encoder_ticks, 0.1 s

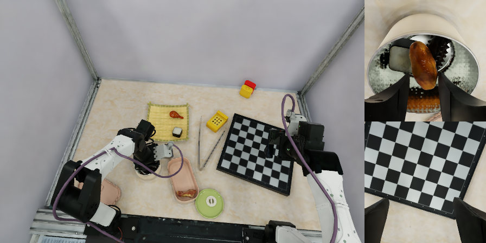R joints -1 65 65 -49 -1 -2, 286 -308 204, 64 1 -77, 1 -100 -1, 86. L joints -19 88 56 -51 13 57, 243 212 52, 3 -26 -97, -97 -23 3, 39. Camera -81 45 943, 53 2 -85, 8 -100 2
2033,2792,2784,1490,2037,2028,86,1828,3050,2680,1473,2199,2695,39

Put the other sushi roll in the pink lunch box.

2033,2792,2784,1490,2037,2028,86,1829,3031,2762,1369,2200,2693,38
